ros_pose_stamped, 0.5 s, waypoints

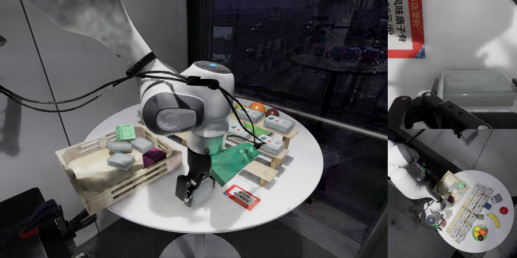R 495 -195 17, -1 7 -100, -100 -2 1, 83. Camera 200 -490 453, 60 64 -49, 73 -69 -1
pose: {position: {x: 0.4951, y: -0.1950, z: 0.0174}, orientation: {x: -0.714, y: 0.700, z: 0.028, w: 0.019}}
gripper: {position: 0.0833}

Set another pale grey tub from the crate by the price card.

pose: {position: {x: 0.4798, y: -0.1937, z: 0.0258}, orientation: {x: -0.698, y: 0.688, z: -0.142, w: -0.139}}
gripper: {position: 0.0838}
